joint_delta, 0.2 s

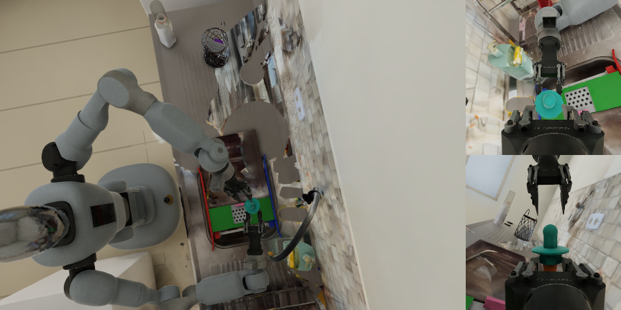R joints -22 62 1 52 34 26 -78, 618 -92 139, 17 99 0, 90 -15 41, 38. L joints 125 61 -84 -87 -64 13 36, 586 -56 219, 29 -59 -75, -88 13 -45, 48. Camera 537 16 1456, 3 9 -100, 98 -19 1

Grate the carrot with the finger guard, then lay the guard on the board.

R500500500500500500500462 L500502500499499501499501
